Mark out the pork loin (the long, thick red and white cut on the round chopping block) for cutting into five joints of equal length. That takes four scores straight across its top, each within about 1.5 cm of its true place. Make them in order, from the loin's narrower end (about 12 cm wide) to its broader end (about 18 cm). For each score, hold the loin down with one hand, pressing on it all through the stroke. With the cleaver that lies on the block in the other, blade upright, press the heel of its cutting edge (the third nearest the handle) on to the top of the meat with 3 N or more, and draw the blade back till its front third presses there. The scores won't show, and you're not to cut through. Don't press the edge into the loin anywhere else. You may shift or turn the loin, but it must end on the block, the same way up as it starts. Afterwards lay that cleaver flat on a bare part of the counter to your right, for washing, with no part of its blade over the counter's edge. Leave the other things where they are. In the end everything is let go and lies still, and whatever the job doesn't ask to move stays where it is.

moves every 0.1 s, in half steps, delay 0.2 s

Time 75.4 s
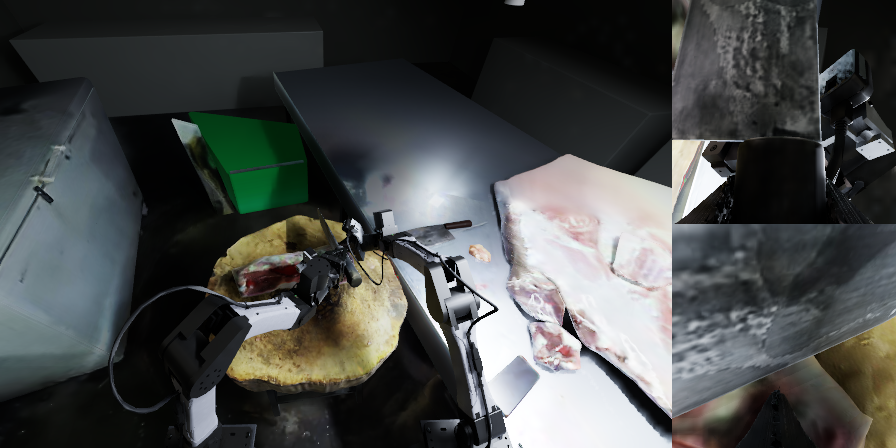C548 R503686399411542518520501598000 L509667376546524585507403523038

R524622480469512477500 L496604394454498522490
R524622480470512479500 L494604394456498523490
R524622480470512479500 L494604394456498523490
R524622480470512479500 L494602396458496523490
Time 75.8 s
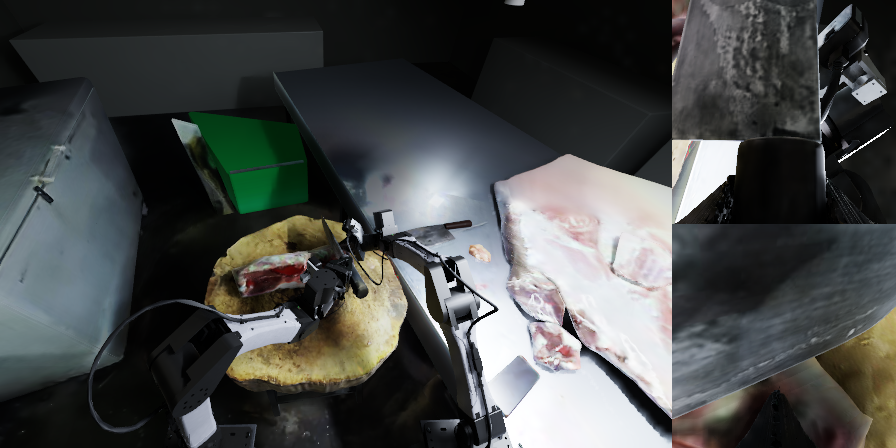C548 R503686399411542518520501598000 L513665366546525585507403525038

R524622480469512477500 L492600397458496523490
R524622480469512477500 L491598401460496522490
R524622480470512479500 L490596404460496522490
R524622480470512479500 L486598413462496522490
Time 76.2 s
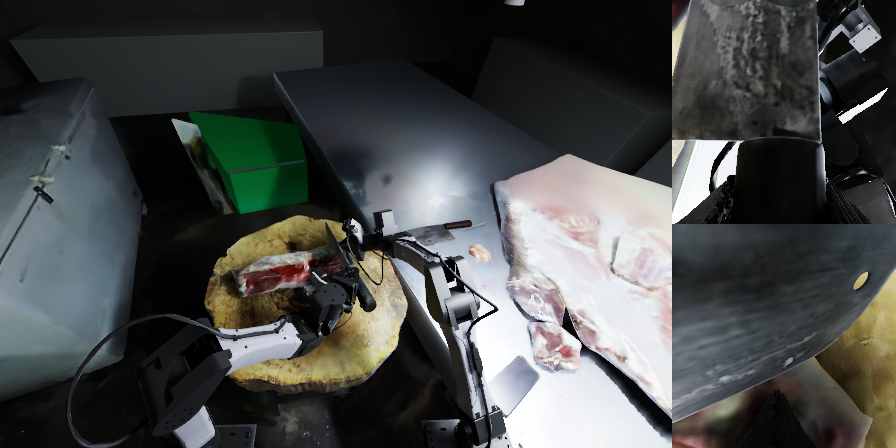C548 R503686399411542518520501598000 L517663355547525585507403525038

R524622480469512477500 L484598420462498522490
R524622480469512477500 L478560448473492517490
R524622480469512477500 L474518471484486510490
R524622480470512479500 L473480492495484503490
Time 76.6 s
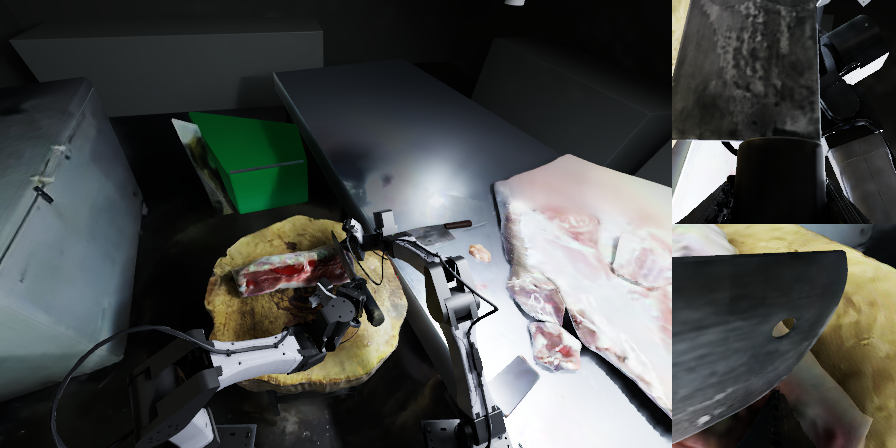C548 R503686399411542518520501598000 L520662347549527583506404527038

R524622480470512479500 L473442509503482497490
R524622480469512477500 L475424525510484498490
R524622480469512477500 L477406539514488498490
R524622480469512477500 L475394550517492496490
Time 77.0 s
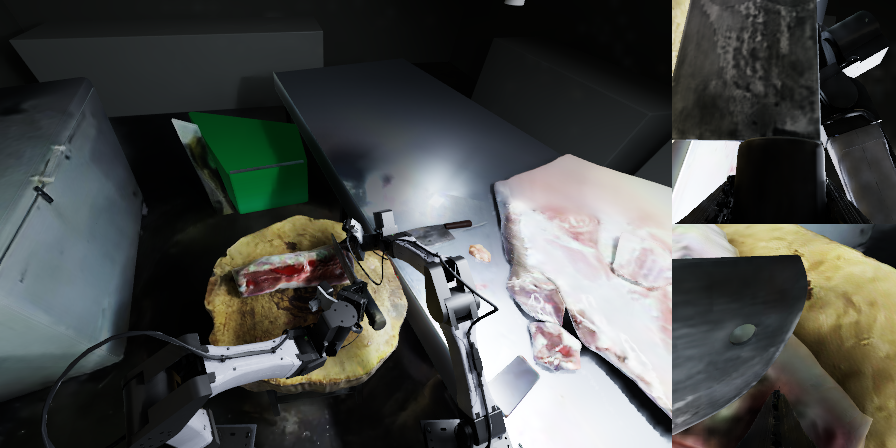C548 R503686399411542518520501598000 L520660345547527584506404528038

R524622480469512477500 L468392560518494497490
R524622480469512477500 L469412549514496498490
R524622480469512477500 L479432530511498501490
R524622480469512477500 L491448515507500502490
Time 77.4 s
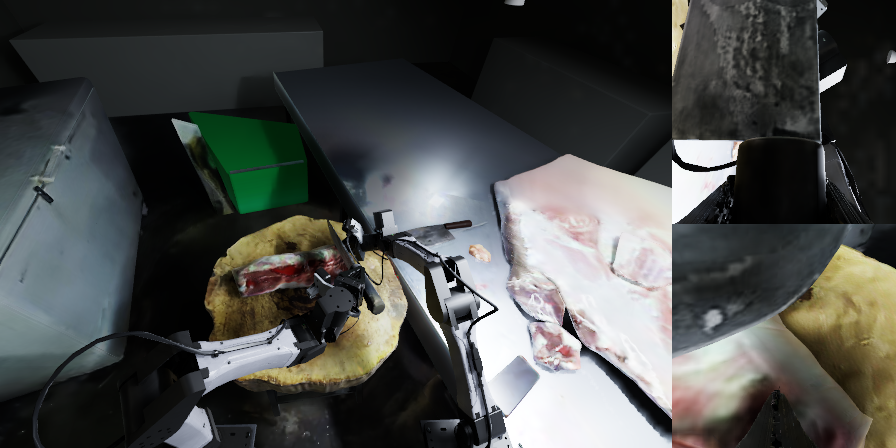C548 R503686399411542518520501598000 L517650354544520588502402521038

R524622480469512477500 L496452507
R524622480469512477500 L499452504
R524622480469512477500 L499456502
R522622480470512479500 L496460501
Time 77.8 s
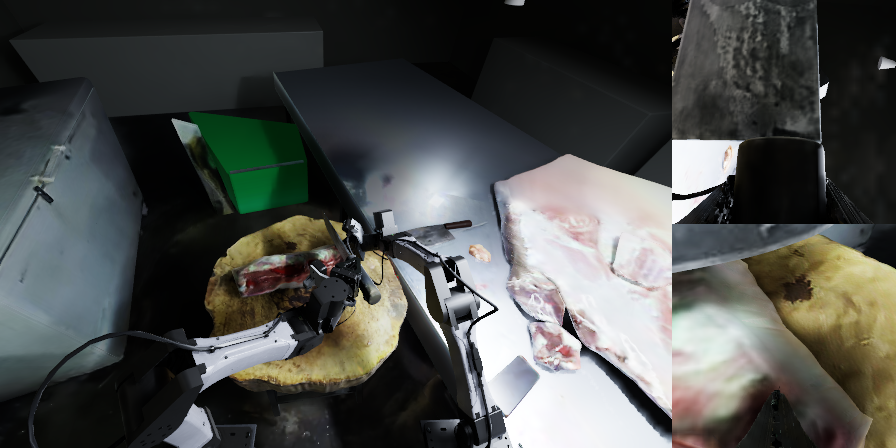C548 R503686399411542518520501598000 L516648356544519588502402520038

R524622480469512477500 L494462501
R524622480469512477500 L494462501
R524622480470512479500 L494462501
R524622480469512477500 L494460501
R524622480469512477500 L494462501
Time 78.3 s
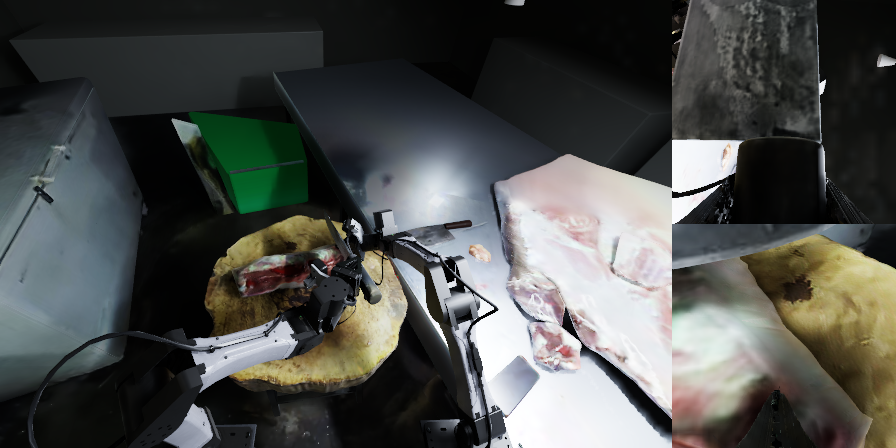C548 R503686399411542518520501598000 L516648356544519588503402520038

R524622480469512477500 L492466502
R524622480469512477500 L492468502
R524622480469512477500 L492468500
R524622480469512477500 L492466500
R524622480469512477500 L494466500
R518592483475510482500 L492474492
R515562486480508487500 L489480482502498501490
R512538489485506489500 L488486476500496502490
R509510494490504492500 L486492469501494504490
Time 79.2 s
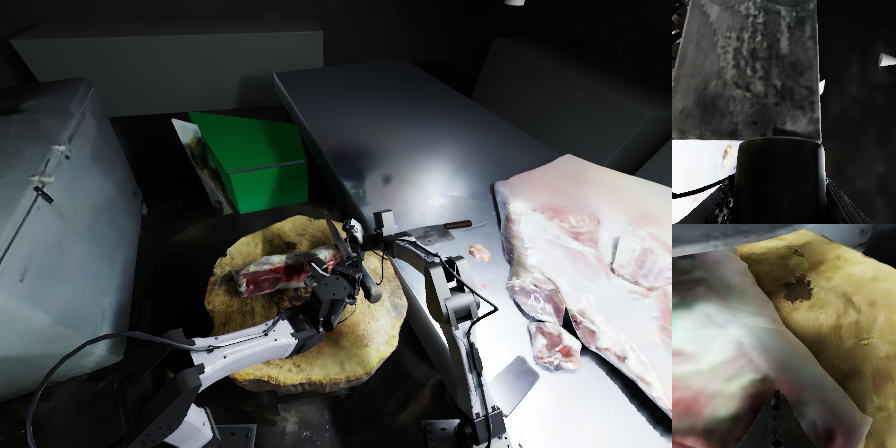C548 R503686399411542518520501598000 L516647357544519588503402520038

R503482497495502495500 L488502462500492506490
R502458500500502498500 L485514458496490507490
R520446505 L487526450494492510490
R539436509 L488532443492492510490
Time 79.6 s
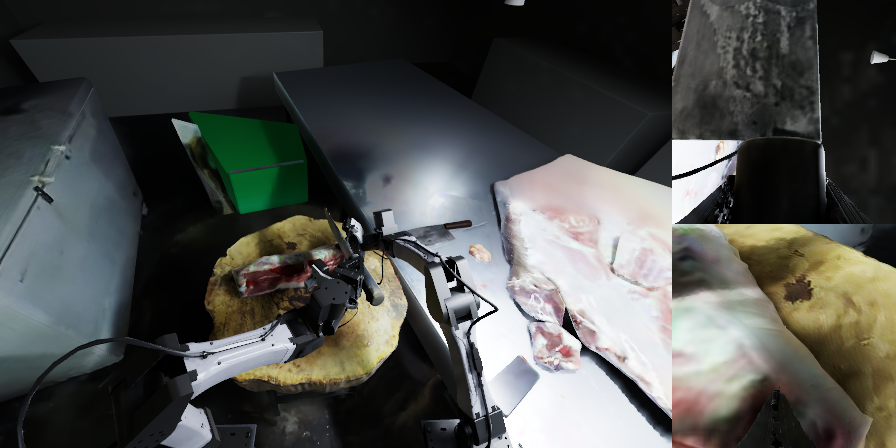C548 R503685399411542517520503598000 L518644352545517588502402518038

R561418511501504498500 L488532443492492510490
R573404512504506499500 L489530447492494510490
R583390512504508499500 L486530454492492510490
R563394505506506500500 L479528468494490510490
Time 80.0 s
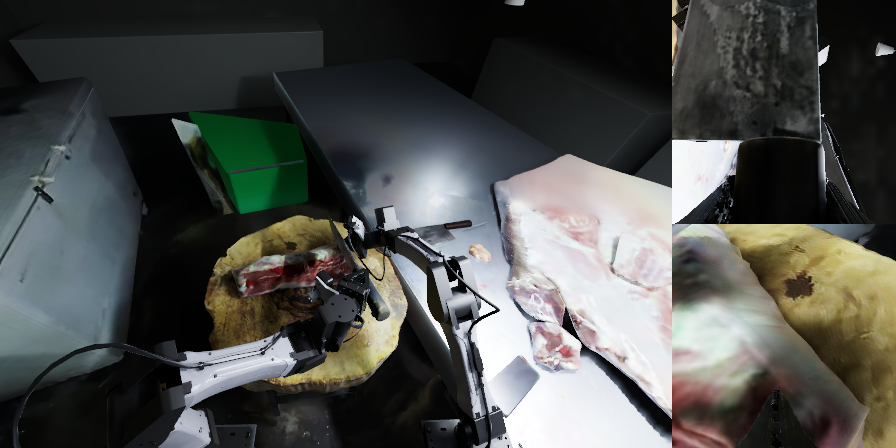C548 R508683400412545517522506597000 L521646343546518587505402518038

R555384496506512499500 L482532470495494514490
R555380490501518496500 L485536467494498516490
R564376490498524492500 L490538459495500520490
R574382491495532489500 L495544464495504522490
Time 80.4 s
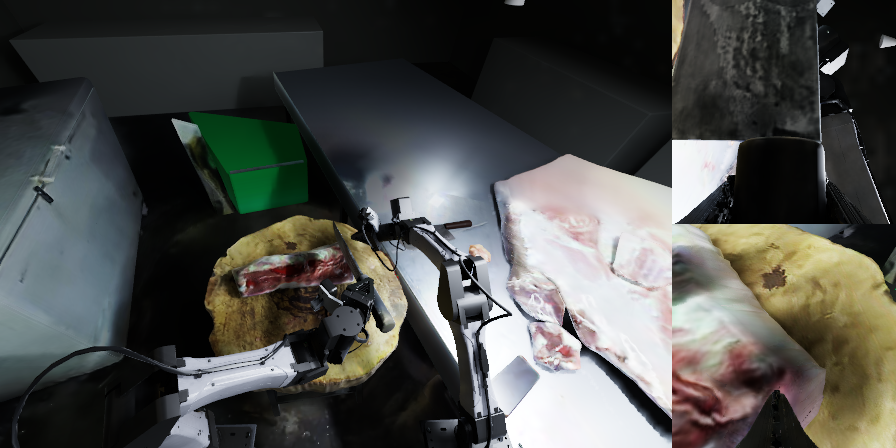C548 R517674401414547521527507596000 L522647339547519586506402519038

R586390499490538486500 L497554472496506526490
R591392502490540484500 L495562481495508530490
R591398493490540484500 L500568484496510534490
R592404481490540484500 L506576482495514536490
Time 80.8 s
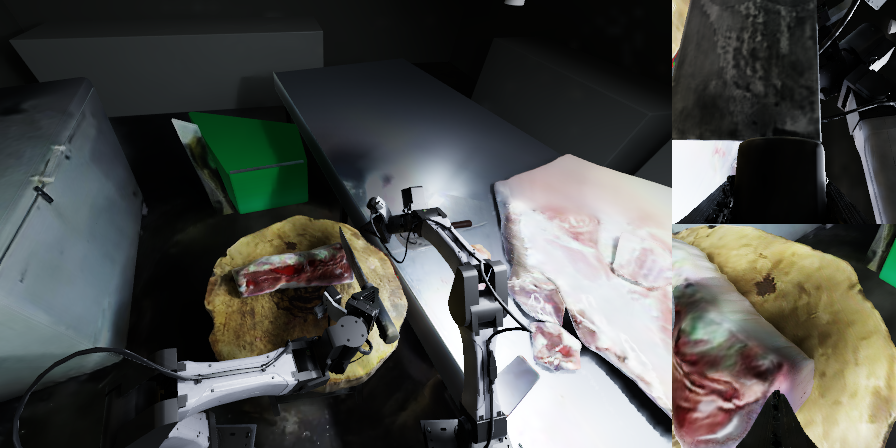C548 R526662401420552529540510591000 L525649334550521584510402518038

R593408470490540484500 L510586481493516539490
R596414463492540484500 L513584486496518540490
R599422458492538484500 L515582492496518540490
R601430452492536484500 L516578498496518540490
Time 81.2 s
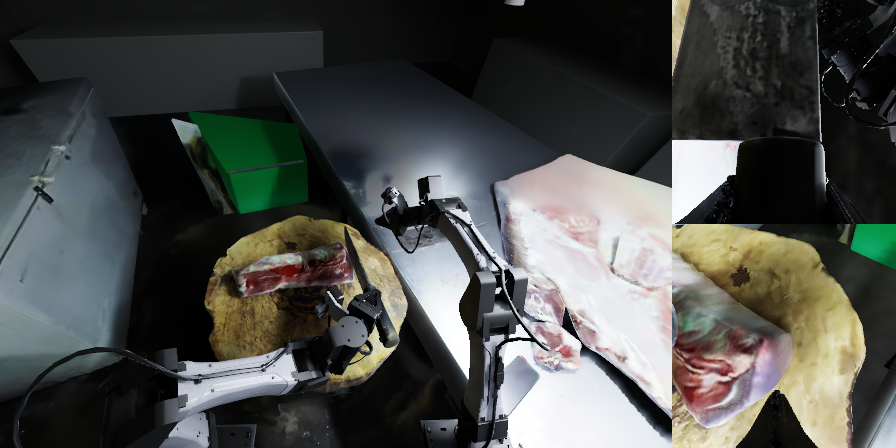C548 R537653399429559537554513583000 L527650333554523581518403516038

R582450456491530488500 L512568499497516536490
R581462455488530486500 L515552502498516533490
R582466450486530487500 L520536505502516531490
R593462443486534485500 L528526505503518528490
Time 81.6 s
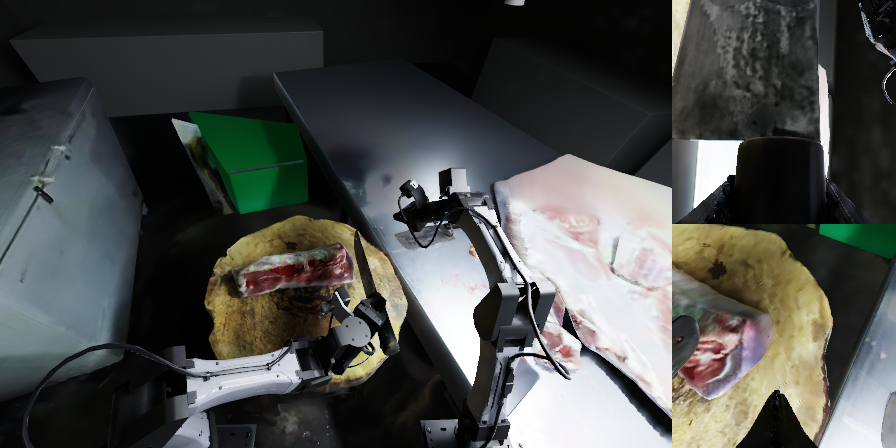C548 R548644394437564545565512575000 L529656331559530575530406514038

R582462448491530488500 L526520504504516524490
R580460442490530486500 L523528502503516526490
R579464439490530486500 L519540501502516531490
R588466432488534485500 L519548503502518532490
